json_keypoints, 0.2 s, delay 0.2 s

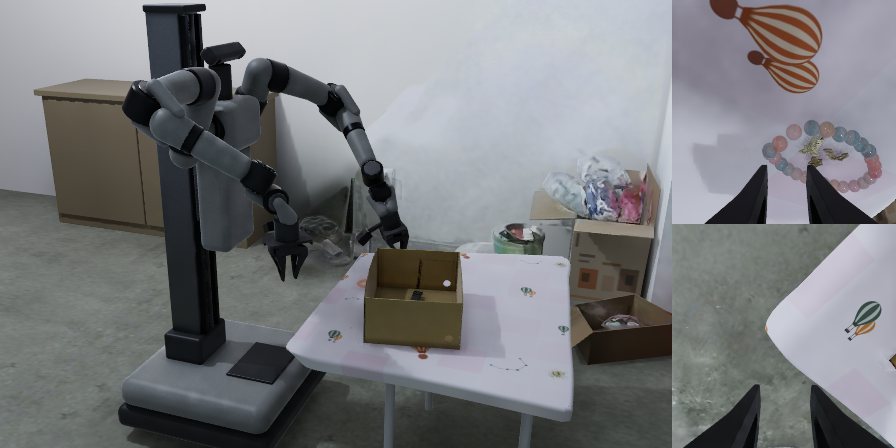R 310 -310 170, 1 0 -100, 71 71 1, 27. L 446 188 48, 29 11 -95, -50 87 -5, 21. Camera 917 -1654 830, -32 88 -34, 94 34 0
{"right": {"points": [308.7, -309.9, 289.7, 293.6, -326.4, 169.5, 327.1, -292.8, 170.0]}, "left": {"points": [411.8, 174.4, 162.0, 435.9, 205.2, 46.8, 456.2, 170.0, 48.8]}}

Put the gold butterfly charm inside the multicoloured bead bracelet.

{"right": {"points": [308.6, -309.9, 289.8, 293.1, -326.9, 169.6, 327.6, -292.4, 170.1]}, "left": {"points": [430.4, 163.2, 168.6, 424.8, 186.2, 48.6, 456.9, 151.8, 49.8]}}
